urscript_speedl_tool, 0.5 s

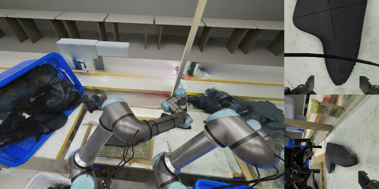R 510 868 480, -85 39 36, 38 92 -9, 87. L 361 886 534, 29 95 -13, 36 2 93, 87. Camera 986, 2 73 68, 100 -2 0

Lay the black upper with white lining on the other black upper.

speedl(in_tool([-0.001, 0.000, -0.005, 0.03, 0.04, 0.05]), a=5) # right
rq_move(1) # right
speedl(in_tool([-0.010, 0.007, 0.019, 0.00, 0.01, 0.02]), a=5) # left
rq_move(1) # left
